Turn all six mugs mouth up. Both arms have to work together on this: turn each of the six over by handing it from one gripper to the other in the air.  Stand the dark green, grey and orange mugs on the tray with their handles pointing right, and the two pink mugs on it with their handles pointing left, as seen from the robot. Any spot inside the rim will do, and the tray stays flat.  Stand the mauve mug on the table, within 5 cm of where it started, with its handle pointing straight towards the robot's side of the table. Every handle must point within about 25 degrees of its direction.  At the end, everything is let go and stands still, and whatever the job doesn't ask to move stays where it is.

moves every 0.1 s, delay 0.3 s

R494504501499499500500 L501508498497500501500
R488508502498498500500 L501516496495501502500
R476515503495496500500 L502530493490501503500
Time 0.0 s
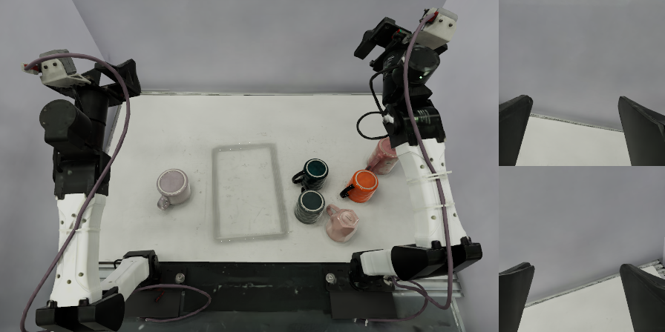C560 R576614399520491598594531484084 L424613379498474597594468494085

R467521504493495499500 L503540489487502505500
R467522504493496499500 L504539487487503506500
R468526505492496499460 L505541486486504507466
R469528505492497499460 L505544487485504508466
R468527505492497499469 L505548487484504508476
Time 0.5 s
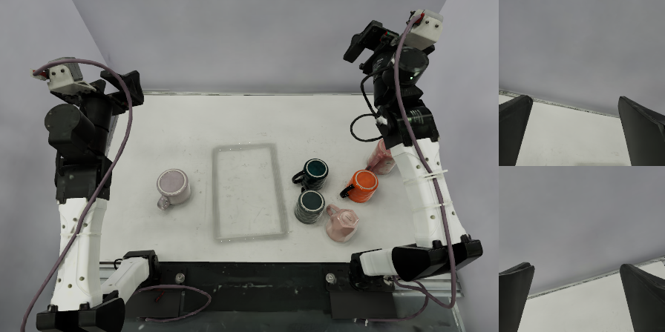C560 R568617399514494599595530488084 L424622377498484599595468497085

R465528504492496499495 L504550486483504508500
R465528504492497500500 L504550485483504508500
R466528504492497500500 L504548485484505508500
R466528504492497500500 L504549485484505508500
R466528503492497500500 L504549484484506507500
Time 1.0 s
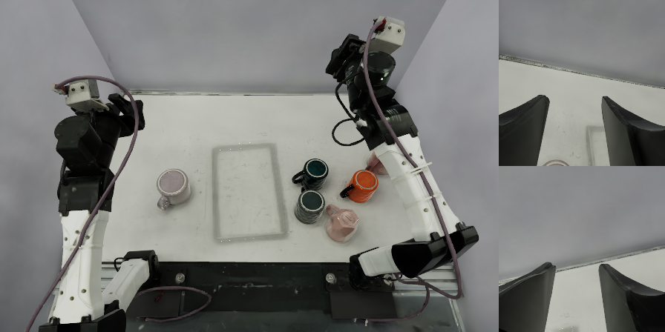C560 R554626400506503600596527493042 L425638373502503600597474499052

R466527502493497500500 L504548484484505507500
R465527501493497500500 L504547484484506507500
R465526501493497500500 L503547484484506507500
R465527502493497500500 L503547483484506507500
R465527501493497500500 L503548482484506507500
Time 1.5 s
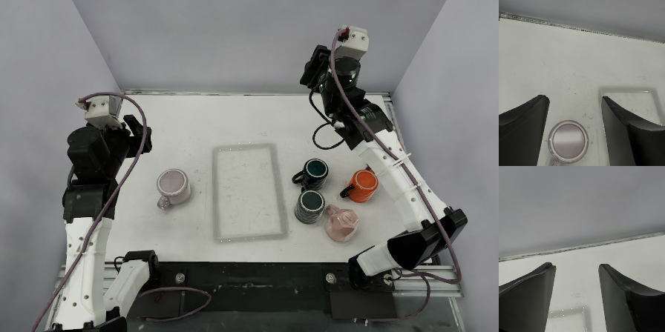C560 R539636401499513599597525498042 L426657368505524597598481500052

R465524501494497500500 L503547482484506507500
R465520500495498500500 L503545482485506507500
R465518500496498501500 L502545482484506506500
R464516499496498501500 L502545481484507506500
R465513499497498502500 L502544481484507506500
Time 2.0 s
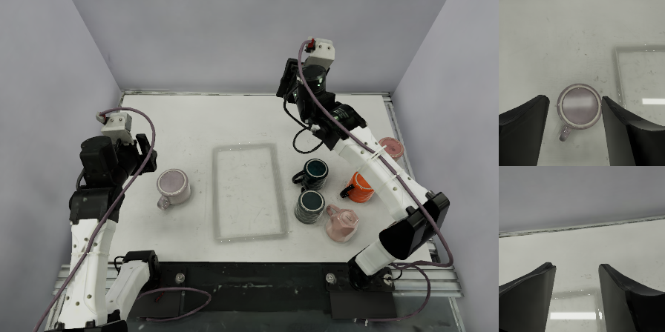C560 R524648402492523597597522503042 L426675362506545589599487500052

R465511499497498502500 L502545481484507506500
R465512499497498502500 L502545480484507506500
R465512500497498502500 L501544480485507506500
R476505500 L500530486490505505500
R479503500499499503500 L499526488490505505500
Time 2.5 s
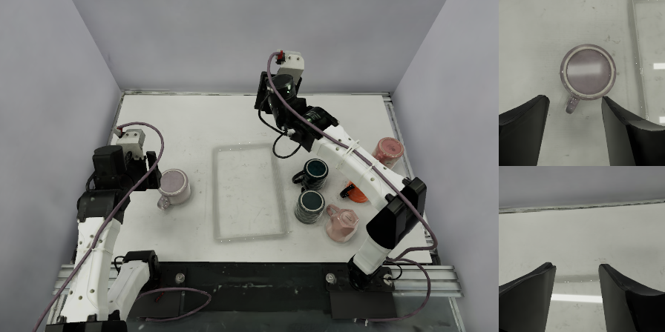C560 R510660401486532594598520507042 L426693355507563578600493497052

R482501500500500503500 L499523490491504505500
R480500500500499503500 L499525489491504505500
R479501500 L498525488491504504500
R482500500500499502500 L498520490492503504500
R487496500 L498515493494503503500
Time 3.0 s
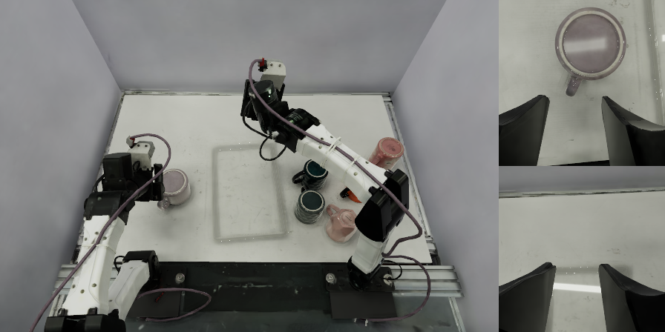C560 R500667400483537591597520510042 L427704350508573568600496492052

R489493501501500503500 L498513494495502503500
R490492500501500503500 L498512494496502503500
R489493500501500503500 L498511494496502503500
R488495500 L499511494496502503500
R487496500 L499512494495503503500
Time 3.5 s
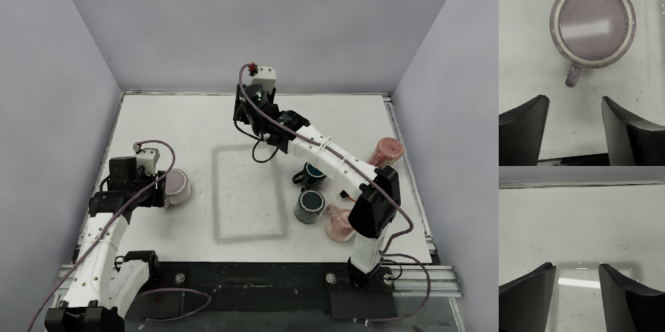C560 R495670400481539590597520512042 L426711347508579561600497490052

R490495500 L499510495496502502500
R493492501501501503500 L499507496497502502500
R496489501502501503500 L499504497
R497488502502501503500 L499503497
R497489502502501503500 L499502497
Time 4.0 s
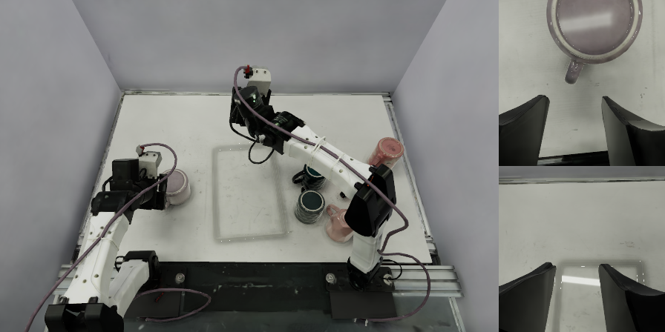C560 R492673400480540589597520513042 L426714346507581558599499489052

R497489502502501503500 L499503497
R497490501502501502500 L499502498
R498494501 L500502498
hold
hold
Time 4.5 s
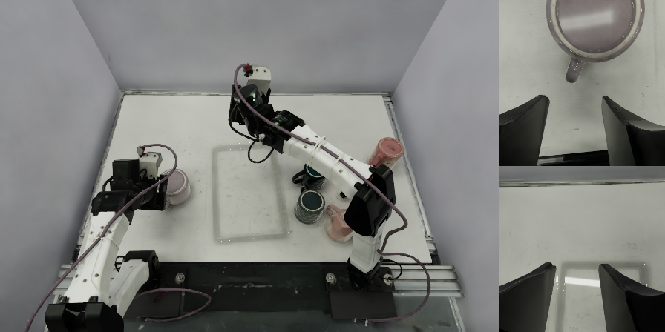C560 R492671400480539590597522513042 L426714346507581558599499489052

hold
hold
hold
hold
L499510501
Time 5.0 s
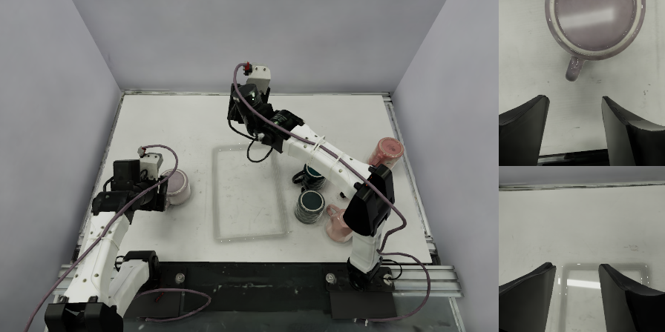C560 R491670400480538590597522512042 L426715345507582557599500488052

L498519502500501500500
L498532503
L498536508503503500500
L498525512505502499500
L499517519507502499500
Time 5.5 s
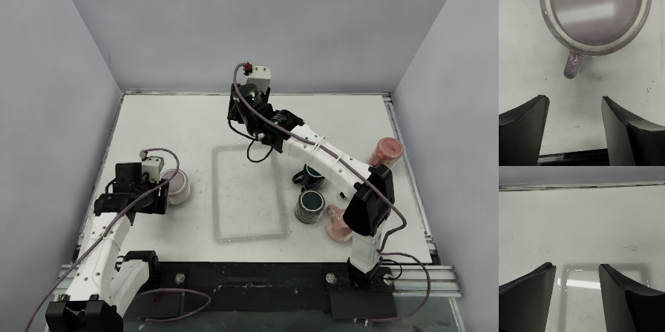C560 R491670400480538590597522512042 L426719343507584554599500487052

L501511525508501498500
L503508525508501498500
L504506522507501498500
L504499519507501498500
L503495517507500498500
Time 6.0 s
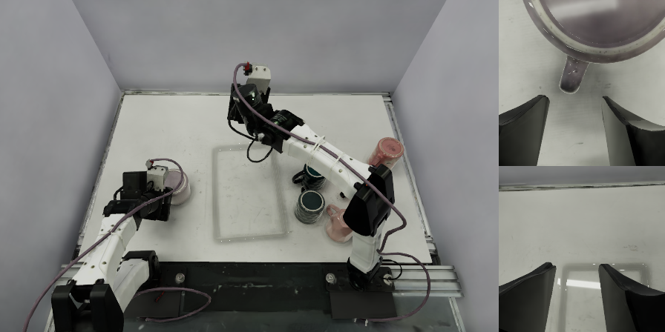C560 R491670400480538590597522512042 L425732344506585552599501486052

L503494514506500498500
L503496511505500498500
L503496509504500498500
L503496508504500498500
L503497507503500498500
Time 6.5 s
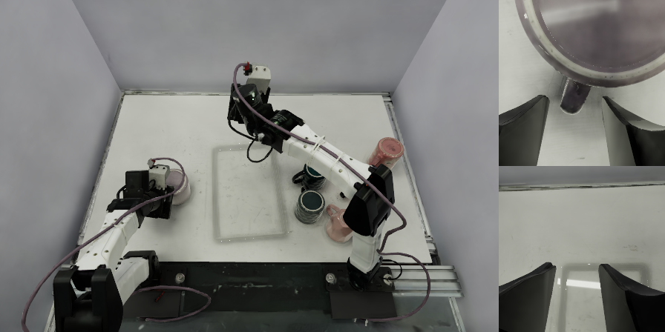C560 R491670400480538590597522512042 L425734347506584553599501486052

L503497507503500498500
L507497506503500498500
L512498504
L515498500
L515499497
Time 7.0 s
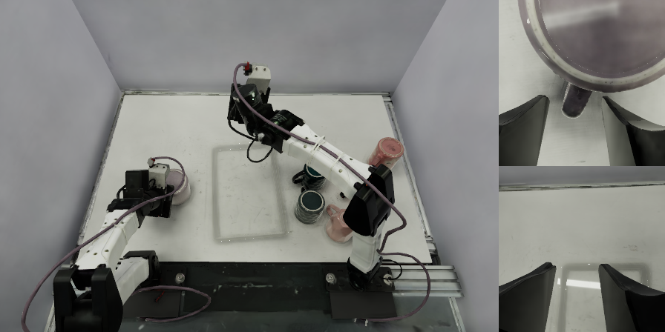C560 R491670400480538590597522512042 L425734348507583555599502486052

L512499495500497499500
L512498494501496499500
L512498494500496500500
L513499494500496500500
L513499494499495500500
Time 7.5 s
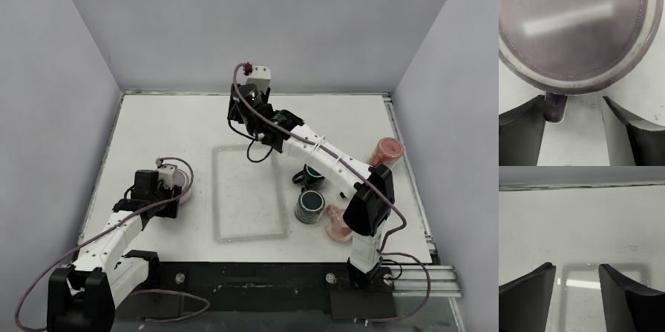C560 R491670400480538590597522512042 L432734348510583556598500482052

L512500494499495500500
L512500495499494500500
L511500496499494500500
L511500497499494501500
L511499499499494501500
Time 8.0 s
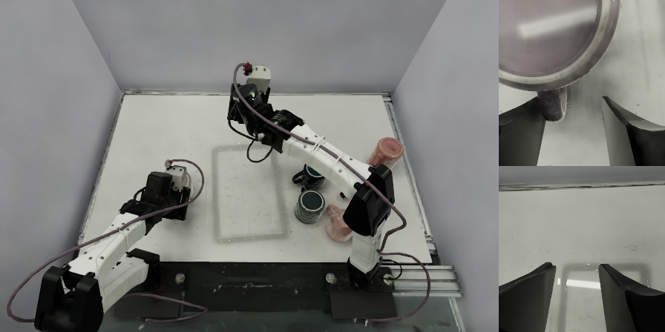C560 R491670400480538590597522512042 L439733346512582556598500480052

L512498501500495501500
L513495504501495500500
L514492508502495500500
L515490512503495499500
L516487514504495499500
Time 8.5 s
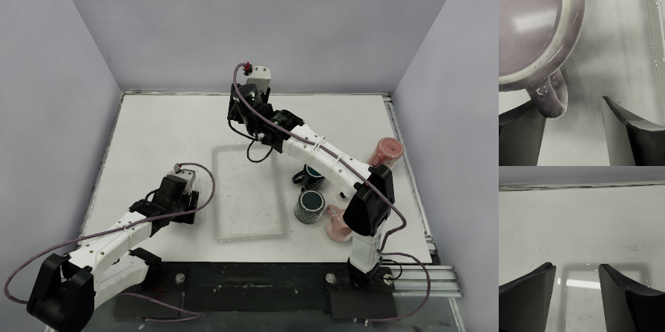C560 R491670400480538590597522512042 L445736344510584554598500481052

L517486514505495498500
L518486516506495498500
L518486518506495498500
L512478517506495498500
L506470516506495498500
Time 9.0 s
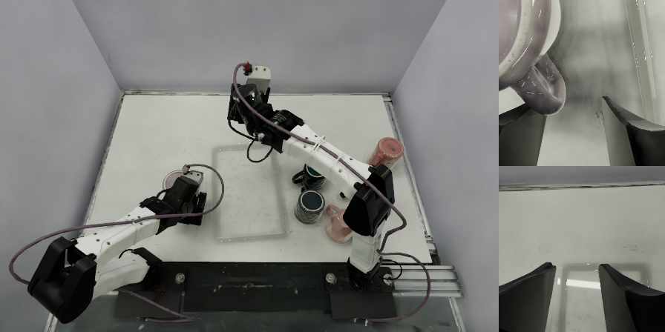C560 R491670400480538590597522512042 L450737343509585551598501481052

R498502497 L500456515506495498500
R495504495499499499500 L494447511506496498500
R494505494 L491448508505496499500
R487512486497498498500 L484451508505495497510
R481519480496497496500 L479457509504495497510
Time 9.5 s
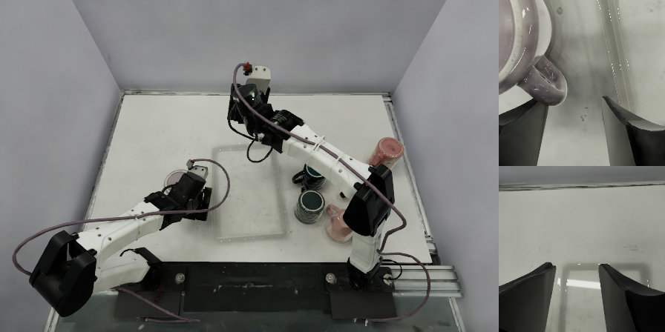C560 R491670400480538590597522512042 L455731346511584554598499482052

R479522479496497496500 L479464508503496497507
R478528477495498495500 L482468513504498495500
R479532477495499494500 L485471518505499494500
R479536475494499493500 L484473522505499493500
R486530482496500494500 L490476518505501495500
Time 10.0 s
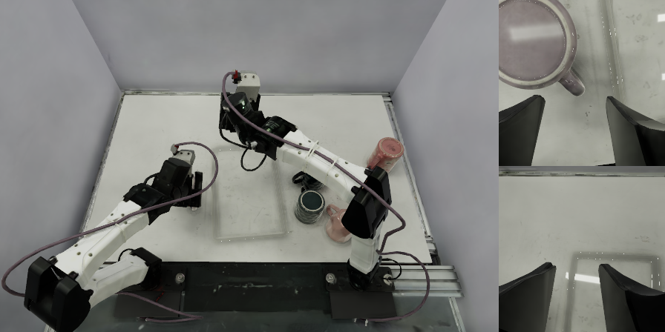C560 R484672393475540588596520518042 L450715350512578561599494489061

R487530481496500494500 L491474523507502494500
R488530480496500494500 L491474527508502494500
R485535475496499493500 L485472534508501492500
R488533480496499493500 L490473528508502494500
R488536479496499493500 L491472528509503494500
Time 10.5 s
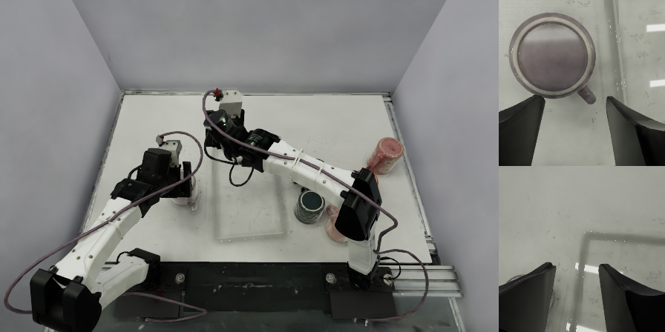C560 R475679383472545585596517522042 L444711356514576563599487493061

R490538479496500492500 L491471527510504494500
R487542475496500492500 L486468530511503493500
R491538479496500492500 L488472526510502495500
R490539478497500492500 L490471524511503495500
R491539480497500492500 L490471523511504495500
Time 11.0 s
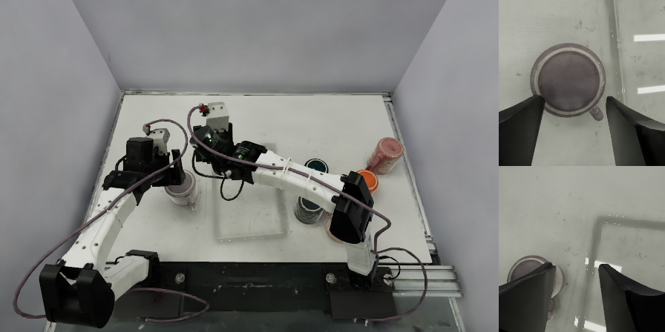C560 R467685374470548582595514527042 L438706364519573566598480495061

R488541476497499492500 L485469526512503495500
R492537481498499492500 L488471522510503496500
R491537480498499492500 L490471521511504496500
R490536482499499492500 L489470520512505496500
R487540480499499492500 L485469521513504496500
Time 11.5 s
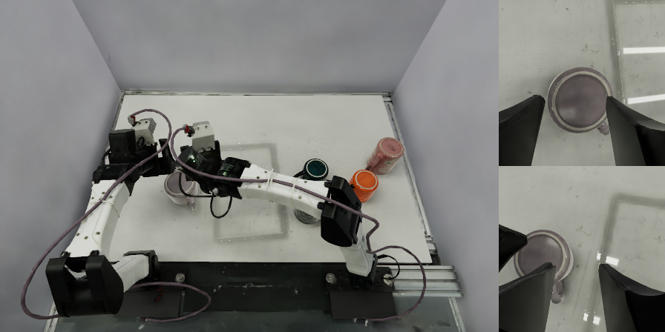C560 R459694363468553579594510532042 L432702371522567571596473495061

R490535484499499493500 L488472518511504497500
R490530487500500495500 L490472516511505498500
R491522492500501497500 L492473514511505498500
R491520494501501497500 L490474513511504499500
R490520494501500497500 L490475513510503499500
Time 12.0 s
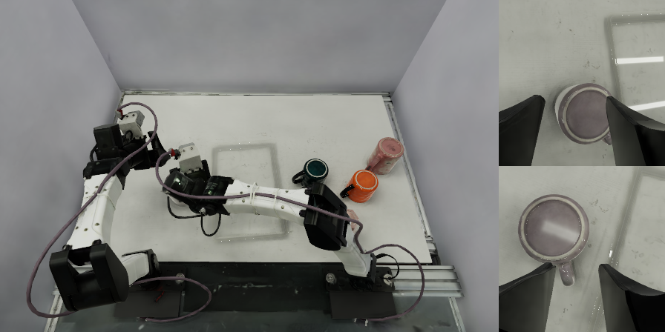C560 R453706354467557575593504538042 L428698376527561575595469492061

R492519495501500497500 L492475512509503499500
R494514498 L493476511509503500500
R495510501 L493478510508503500500
R496509501 L494479509508503500500
R495509501502501500500 L493480509508503500500
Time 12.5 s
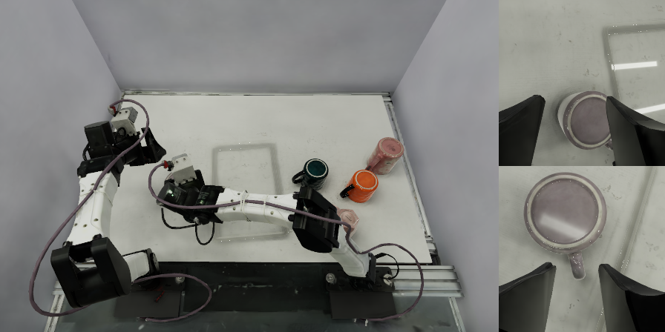C560 R449713350467559574592501540042 L425695378530556577593466489061

R495510501 L493480509508502501500
R494511501502501500500 L493480508508502501500
R495510502 L494480508507502501500
R496508502 L495481507506502501500
R497504503 L496482507506502501500
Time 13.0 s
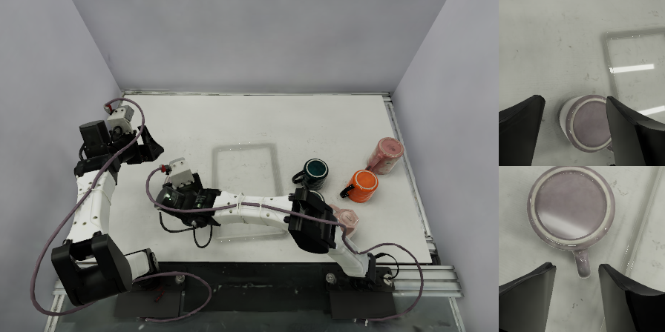C560 R448716349467560573591500541042 L423694379531553578593465487061

R497501504502502500500 L496483506506502501500
R498501505502502500500 L496484506506502501500
R499502505502502500500 L496484506505501501500
R502505504 L497486505505501501500
R502504503 L499490503503501501500
